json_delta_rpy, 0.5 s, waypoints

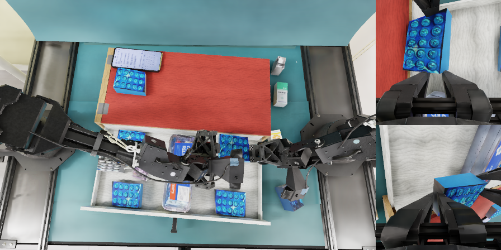R -44 -183 103, 9 56 -83, -14 83 54, 0. L -47 -81 107, 31 -49 -82, -93 2 -36, 18. Camera -163 5 806, 28 0 -96, 2 -100 1

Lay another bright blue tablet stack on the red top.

{"right": {"position": {"x": 13.9, "y": 61.0, "z": 57.3}, "rotation": {"roll": 1.4, "pitch": 0.6, "yaw": -0.5}, "grip": 0.01}, "left": {"position": {"x": 16.1, "y": 55.2, "z": 53.6}, "rotation": {"roll": -1.1, "pitch": 0.4, "yaw": -0.1}, "grip": 0.27}}
